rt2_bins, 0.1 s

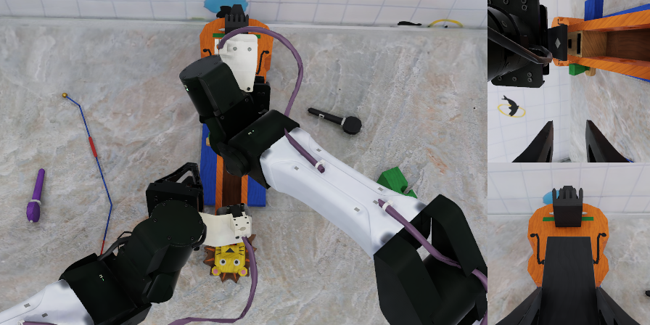R 506 10 162, 87 -2 -50, -2 -100 0, 37. L 327 69 178, 91 -17 -37, -37 0 -93, 23. Camera 1 8 841, 47 -2 -88, 1 -100 2

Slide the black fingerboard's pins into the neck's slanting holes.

0 128 128 128 128 128 128 255 128 128 128 128 128 128 194
